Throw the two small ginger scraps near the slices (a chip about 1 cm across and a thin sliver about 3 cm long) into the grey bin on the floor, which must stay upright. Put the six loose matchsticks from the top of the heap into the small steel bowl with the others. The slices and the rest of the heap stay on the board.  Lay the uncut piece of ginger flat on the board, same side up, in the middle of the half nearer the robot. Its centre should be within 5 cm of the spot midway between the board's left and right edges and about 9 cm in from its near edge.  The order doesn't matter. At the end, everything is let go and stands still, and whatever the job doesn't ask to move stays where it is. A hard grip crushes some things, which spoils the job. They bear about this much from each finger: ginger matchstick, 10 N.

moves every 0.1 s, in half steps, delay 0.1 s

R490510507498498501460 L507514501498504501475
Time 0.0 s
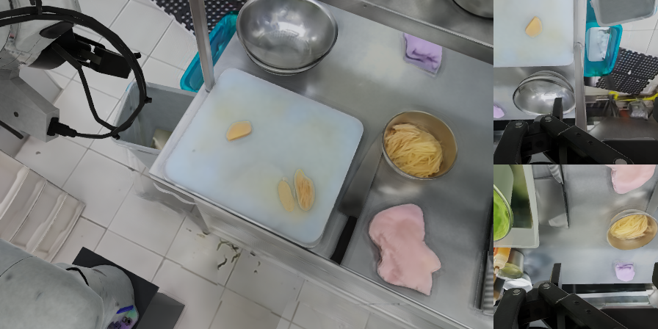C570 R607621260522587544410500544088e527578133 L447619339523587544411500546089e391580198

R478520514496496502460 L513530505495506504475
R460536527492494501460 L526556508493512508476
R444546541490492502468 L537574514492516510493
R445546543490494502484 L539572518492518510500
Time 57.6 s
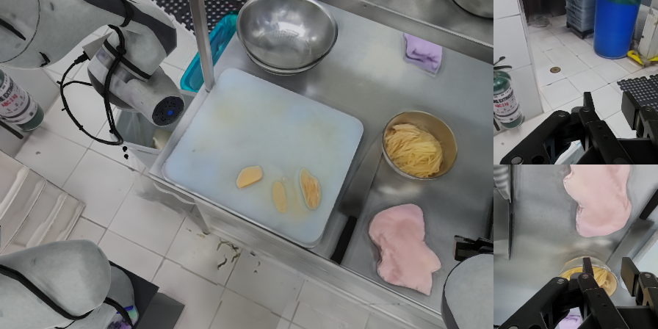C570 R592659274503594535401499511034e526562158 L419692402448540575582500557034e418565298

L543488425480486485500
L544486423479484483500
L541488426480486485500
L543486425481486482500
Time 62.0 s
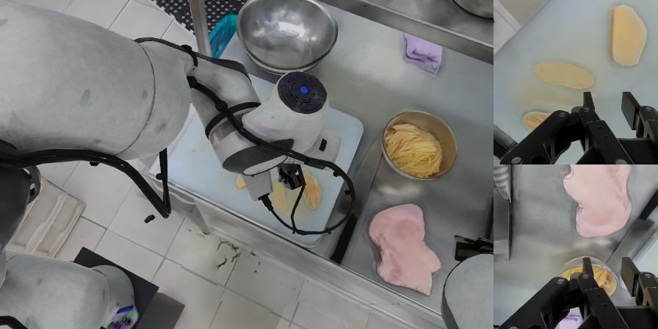C570 R592659274503594535401499511034e526562158 L518698319500600501461499592034e439557276

L528530503
L529532502
L531532501
L529530502
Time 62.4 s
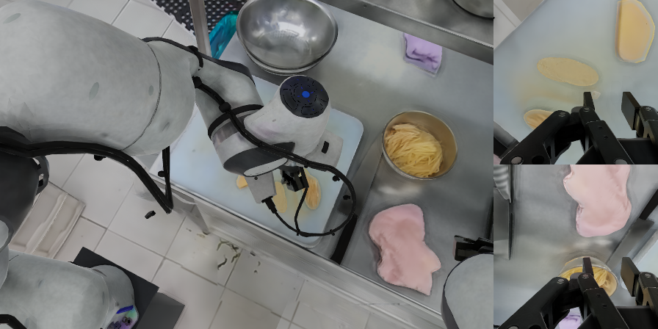C570 R592659274503594535401499511034e526562158 L519699319500600501460499592034e440558278

L526526504
L522522505
L519520507
L517518508
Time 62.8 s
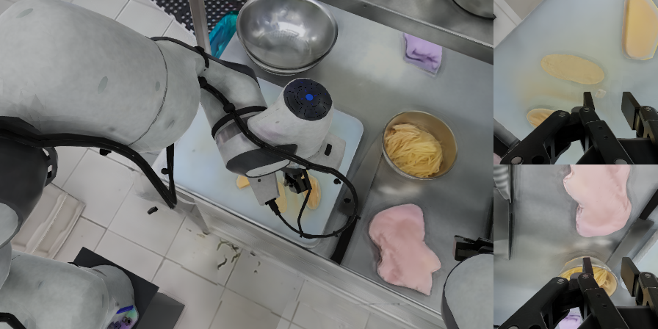C570 R592659274503594535401499511034e526562158 L521701318500600501460499592034e441559280

L515518504
L511516499
L505512498
L499506498
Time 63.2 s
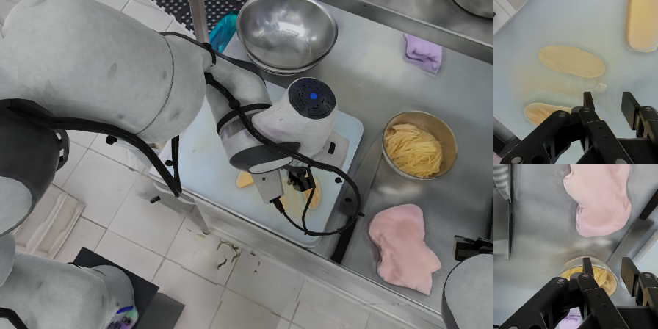C570 R592659274503594535401499511034e526562158 L523703319501600500460500591034e442560284

L496500500
L494494501
L494492501
L494492501
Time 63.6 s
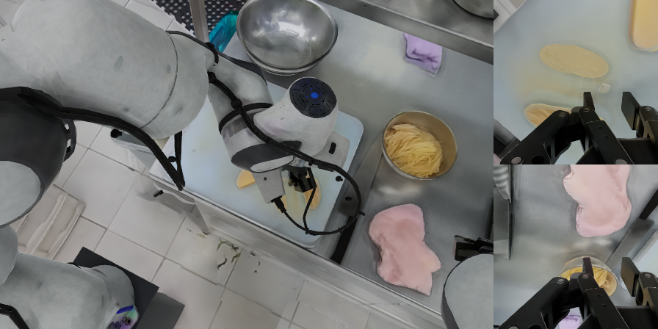C570 R592659274503594535401499511034e526562158 L523704319501600499460501592034e442561286

L494492501
L496494500
L496494500
L496494500
L496494500
L496494500
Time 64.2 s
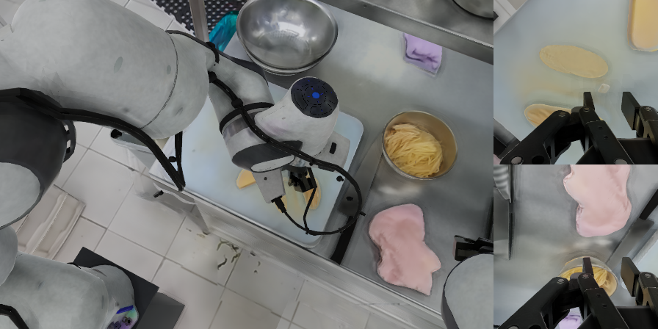C570 R592659274503594535401499511034e526562158 L523704319500600499460501592034e442561285

L495496498
L497500497
L496502495
L496504495
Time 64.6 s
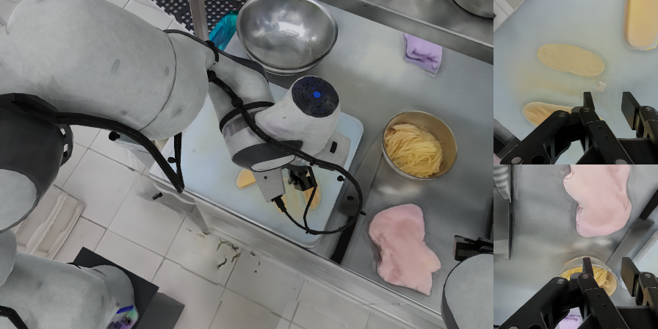C570 R592659274503594535401499511034e526562158 L523703319500600500460500592034e442561284

L496504495
hold
hold
hold
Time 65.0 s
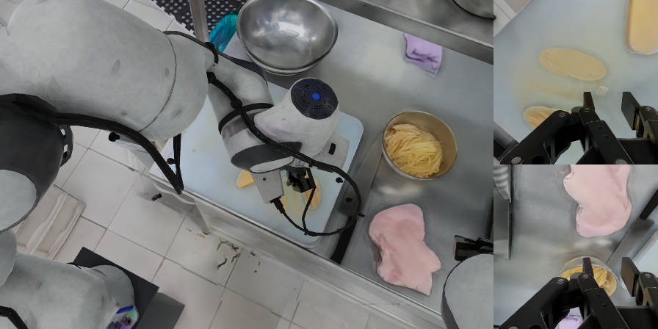C570 R592659274503594535401499511034e526562158 L522703319499600500460500592034e442561284

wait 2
L502504499499504498495
L503510497499506498495
L503514497499506498495
L504520498499506498500
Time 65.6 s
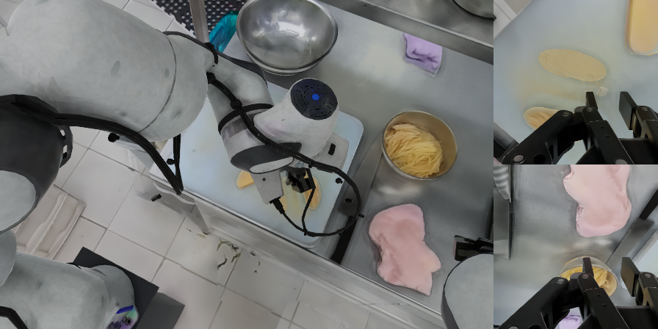C570 R592659274503594535401499511034e526562158 L522703318499600500460500592029e442561284

L504522500499506498500
L504522500
L507522501
L508520503
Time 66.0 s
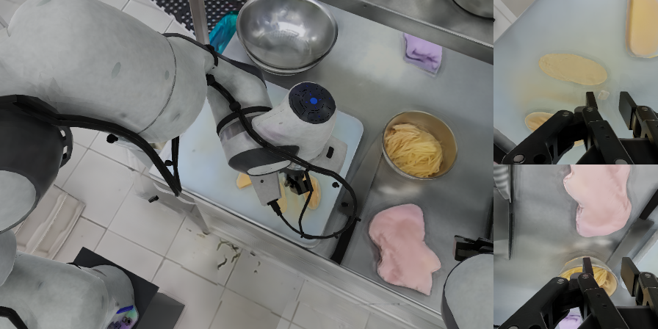C570 R592659274503594535401499511034e526562158 L522704318499600501462499592029e442561284

L510518502
L510518502
L510520502
L510522502
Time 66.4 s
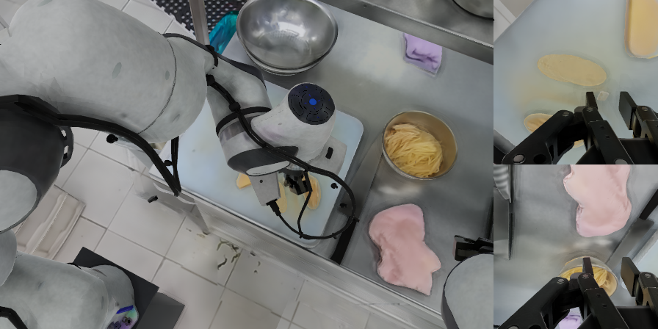C570 R592659274503594535401499511034e526562158 L521705318499600501462499593029e442561284

L509520500
L510514502
L511508504
L511502506
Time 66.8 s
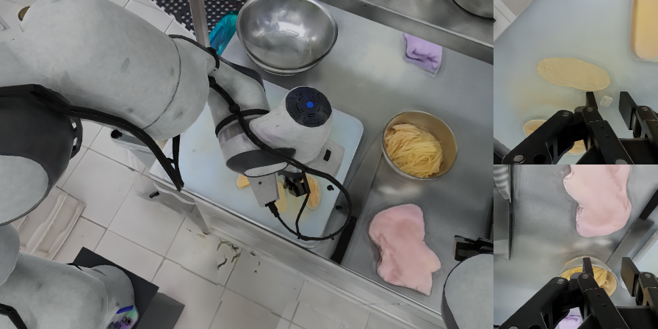C570 R592659274503594535401499511034e526562158 L521707318500600500463500593029e443562286

L511500506
L511500506
L511502506
L509502505
L505504502
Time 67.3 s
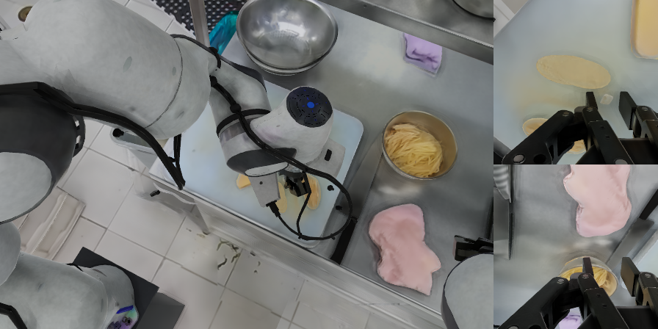C570 R592659274503594535401499511034e526562158 L522708318500600500463500593029e443562287

L503504501
L501504502
L501504502
hold
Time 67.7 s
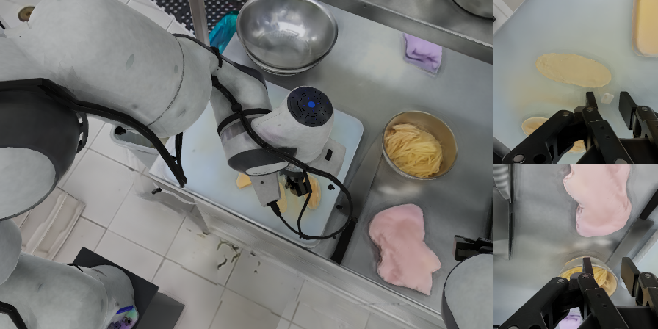C570 R592659274503594535401499511034e526562158 L523708318500600500463500593029e443563288

L500504500
hold
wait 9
L499504498500500500471
L499504498500500500471
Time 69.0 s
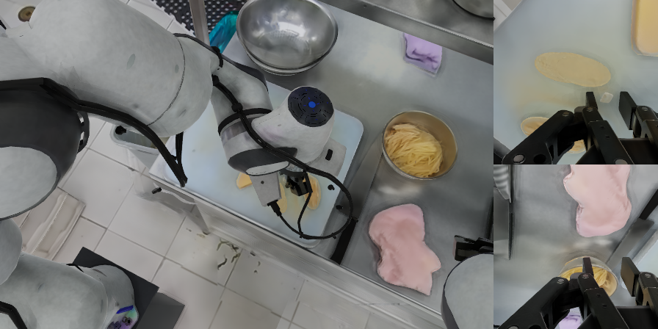C570 R592659274503594535401499511034e526562158 L523708318500600500463500593029e443563288

L499504498498500501472
L498502495498500501489
L498500495498500501489
L498500495498500501489
L498500495
L498500495
L498500495
L498500495
L500494496
L501486497
L497466499499502503490
L492446501497504503490
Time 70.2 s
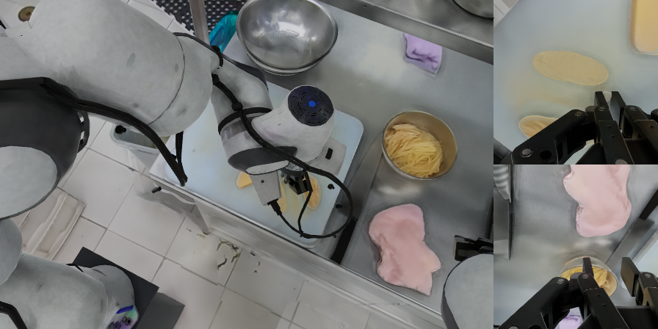C570 R592659274503594535401499511034e526562158 L523708319500600500462500593011e443563288

L466434513497514508490
L437428531499522512490
L423432539500524513490
L410440543500526515490
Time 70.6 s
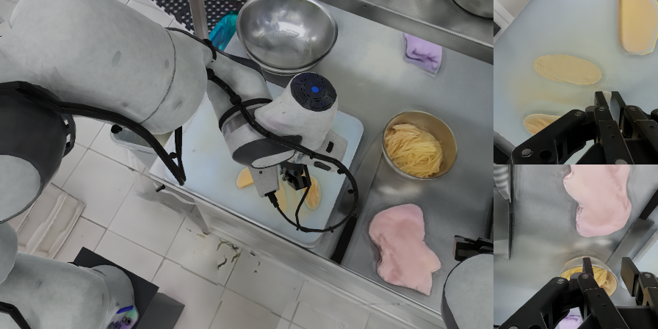C570 R592659274503594535401499511034e526562158 L522704319498600497467503594011e442562286

L404450539501530517490
L407458532501530517490
L401462530501530517490
L397466529500532520490
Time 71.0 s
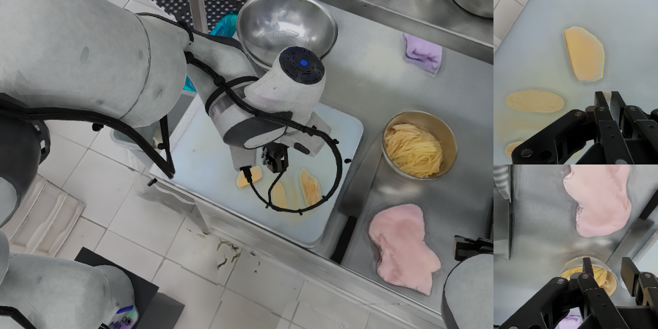C570 R592659274503594535401499511034e526562158 L509699328489599497482502598011e438559282

L399468529502530519490
L397468534502532519490
L393468540505534520490
L396468541507532521490
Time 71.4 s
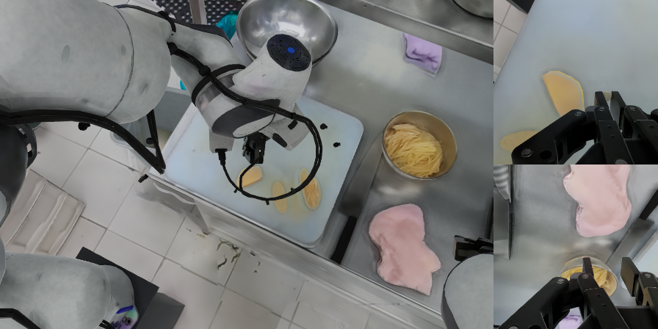C570 R592659274503594535401499511034e526562158 L498697332482598496497503600011e436557279

L390468543510534522490
L388468544510536522490
L393468540509534520490
L391466541510534522490
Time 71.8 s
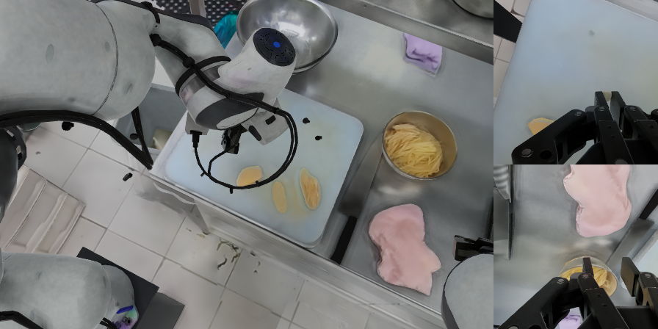C570 R592659274503594535401499511034e526562158 L487696337475597500510503599011e435556277

L387466542511536524490
L392466538510534522490
L393466540510534522490
L392464543512536521490
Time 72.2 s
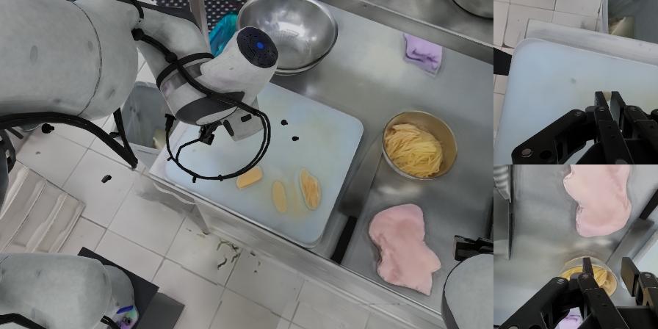C570 R592659274503594535401499511034e526562158 L473695344466594508527502596011e433555274

L400466541513534518490
L403468547513534518490
L404470550515536518490
L413472546514534516490
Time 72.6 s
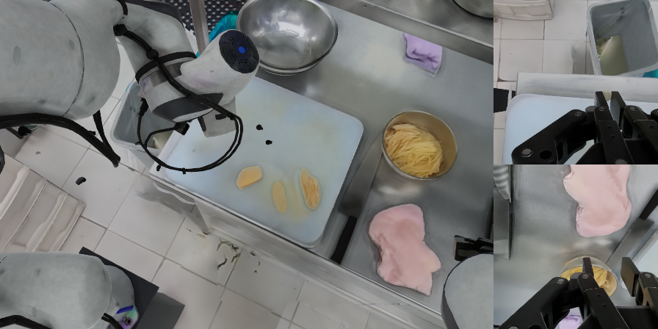C570 R592659274503594535401499511034e526562158 L461693351460590517542502591011e431554272

L415474550515534518490
L412474553515534519490
L423474548515530518490
L425476552518526520490
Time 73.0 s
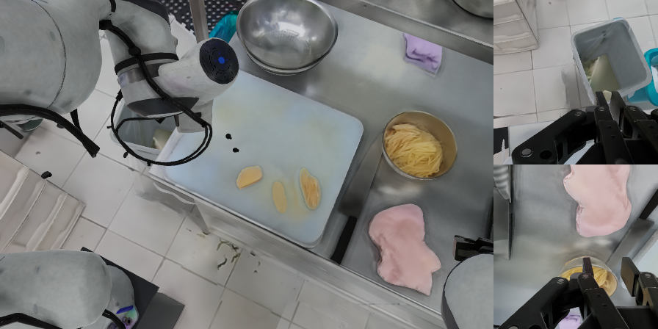C570 R592659274503594535401499511034e526562158 L451692359456586527554501584011e430554272

L427478557522524523490
L436482553521518521490
L440490556521516521490
L439496565520516524490
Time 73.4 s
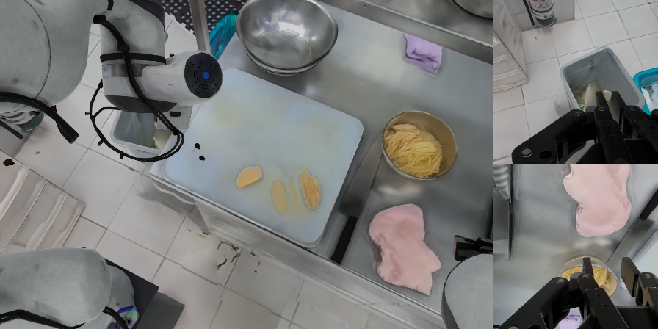C570 R592659274503594535401499511034e526562158 L440690369451576543566500575011e428554274

L444496565519514522490
L447498577521514521490
L449498585523516521490
L453498581522514519490
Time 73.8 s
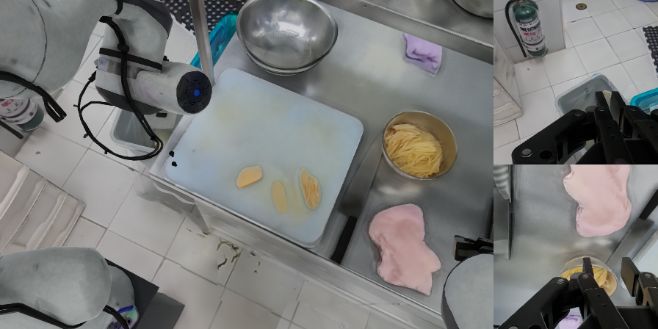C570 R592659274503594535401499511034e526562158 L432690378448565555572500569011e426556280

L452500583522514519490
L452500588524516520490
L454498582524514518490
L454498582525516517490
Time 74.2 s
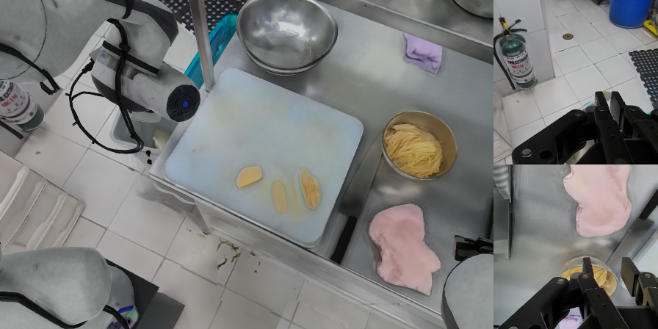C570 R592659274503594535401499511034e526562158 L426690390447553566578500562011e424559288

L453496585525516517490
L456494582525514517490
L458496572522512514490
L466494561519510513490
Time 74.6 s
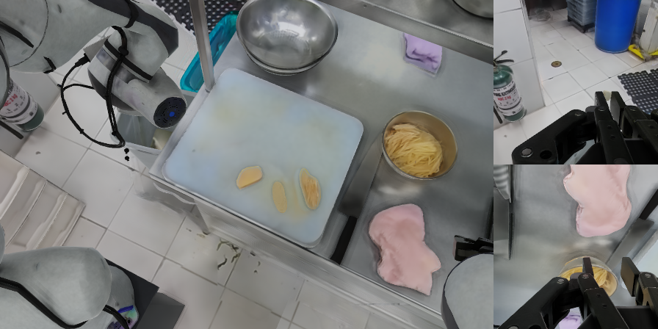C570 R592659274503594535401499511034e526562158 L419691401449540576583500555011e421564297

L471492553518510510490
L476488544515508509490
L480486538514506507490
L484484527511504504490
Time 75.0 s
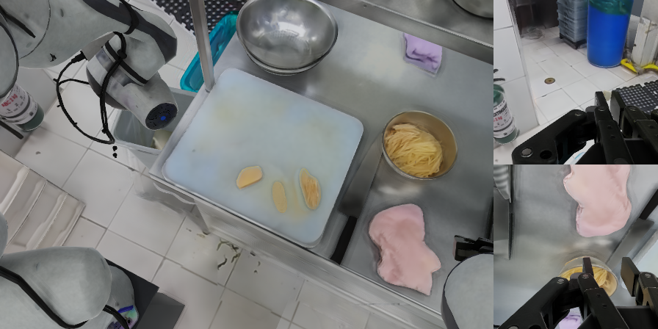C570 R592659274503594535401499511034e526562158 L415692408451532581586501551011e420568302

L485484525511504504490
L487484524511504504490
L484484523511504504490
L482486524509504505490
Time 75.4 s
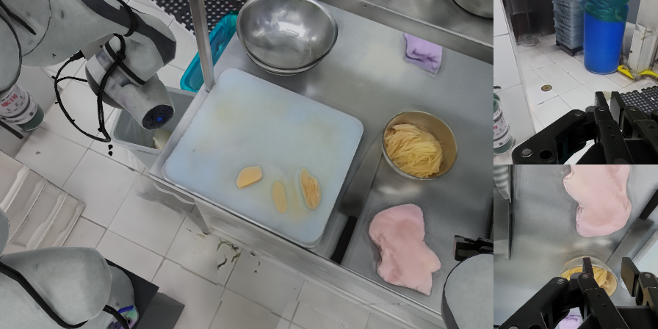C570 R592659274503594535401499511034e526562158 L414692411452529583587501549011e419569304

L484486523509504505490
L486486517508502503490
L490484511507500501490
L493484508
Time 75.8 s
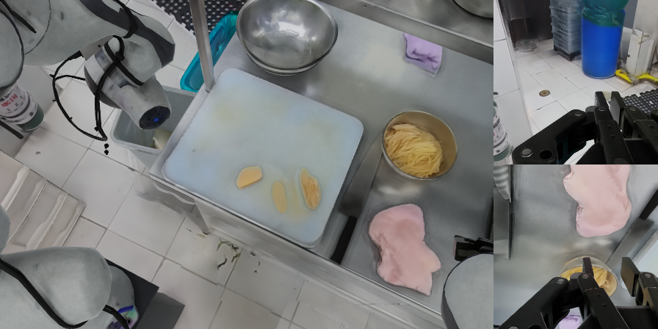C570 R592659274503594535401499511034e526562158 L413693413453526584588501548011e418571306

L494482507
L494482507
L494484505
L495488502
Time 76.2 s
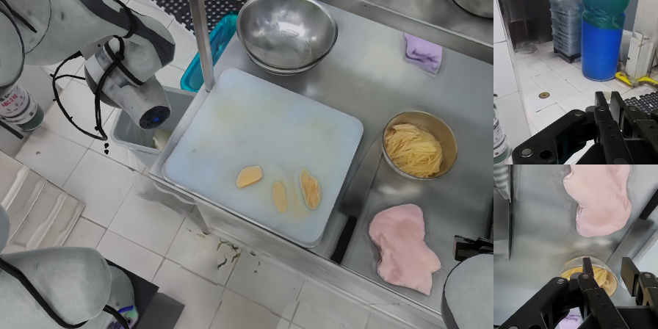C570 R592659274503594535401499511034e526562158 L413692413453525585588500548011e418571306

L496492500
L499494498
L501494497
L504494498
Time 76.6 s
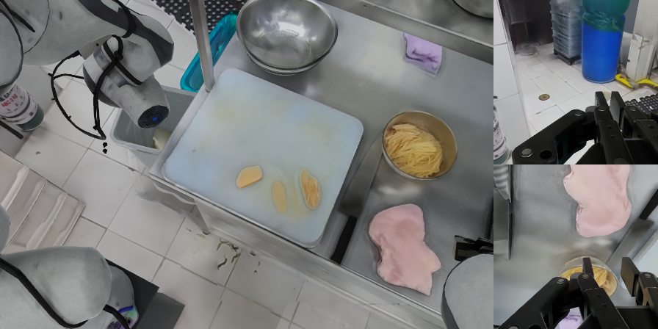C570 R592659274503594535401499511034e526562158 L412691414453524585587500549011e418571306

L504494498
L504494498
L501494497
L501494497
L499496498
L500498496
L500500496
L499502494
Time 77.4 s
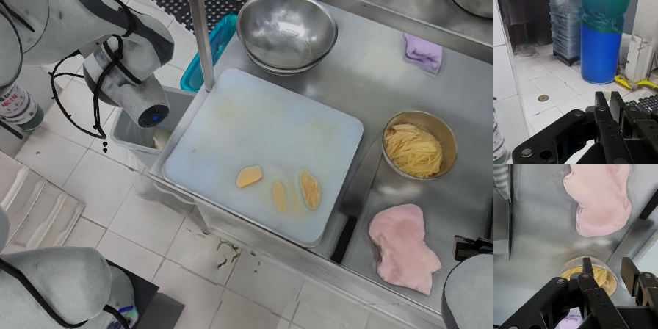C570 R592659274503594535401499511034e526562158 L412690414453524585588500548011e418571306

L498502495
L498502495
L498502496
hold
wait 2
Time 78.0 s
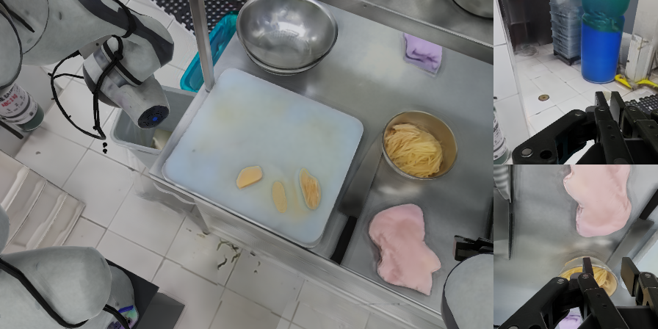C570 R592659274503594535401499511034e526562158 L412691414453524585588500548011e418570306

hold
L500500500498500501524
L500500500498500501524
L500500500498500501524
L500500500498500501513
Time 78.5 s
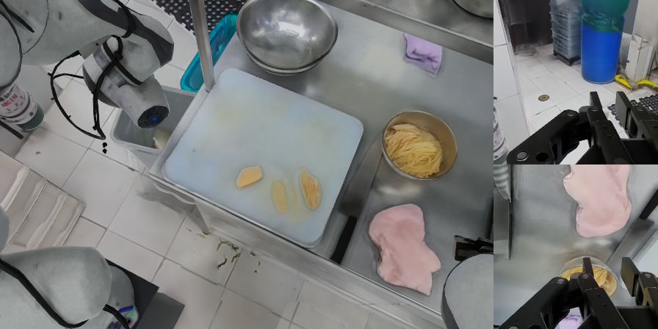C570 R592659274503594535401499511034e526562158 L412690414453524585588500548028e418570305

hold
hold
hold
hold
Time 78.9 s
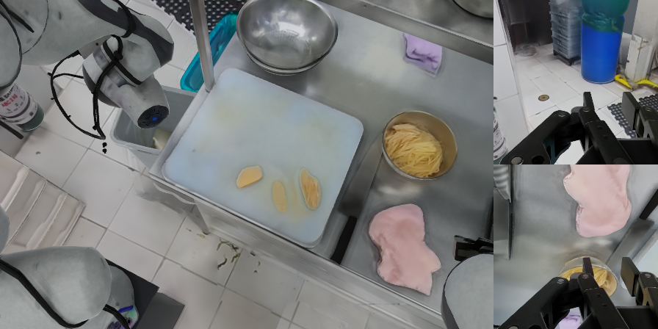C570 R592659274503594535401499511034e526562158 L412690414453524585588500548034e418570305

hold
hold
hold
hold
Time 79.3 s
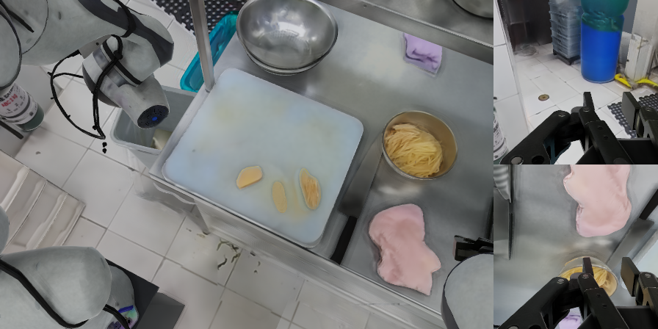C570 R592659274503594535401499511034e526562158 L412690414453524585588500548034e418570305

hold
hold
hold
hold
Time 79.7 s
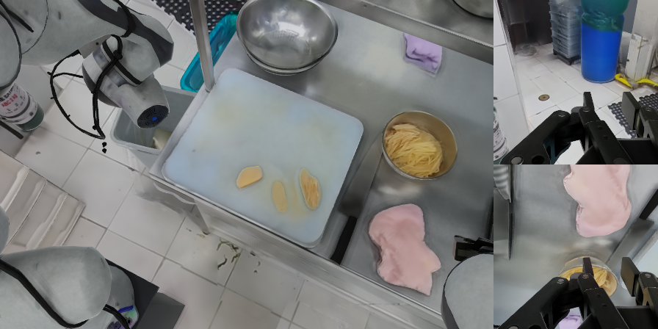C570 R592659274503594535401499511034e526562158 L412690414453524585588501548034e418570305

hold
hold
hold
hold
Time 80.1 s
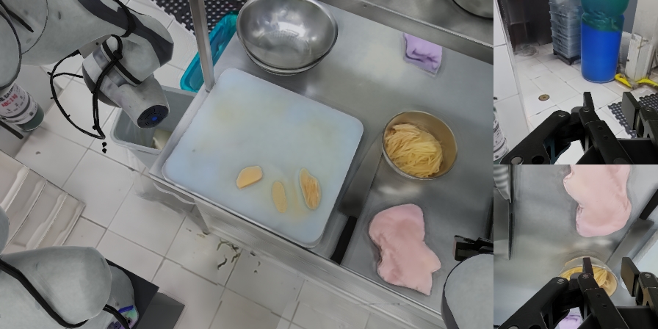C570 R592659274503594535401499511034e526562158 L412690414453524585588501548034e418570305

hold
hold
hold
hold
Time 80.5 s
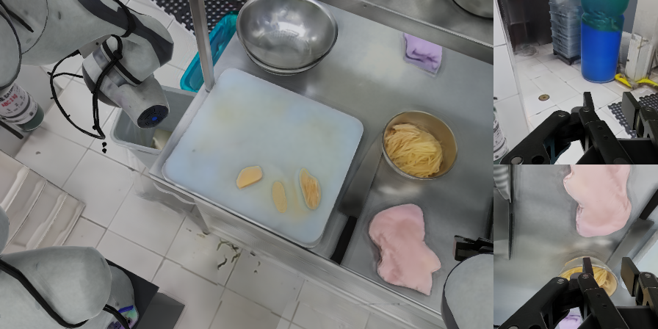C570 R592659274503594535401499511034e526562158 L412690414453524585588501548034e418570305

done
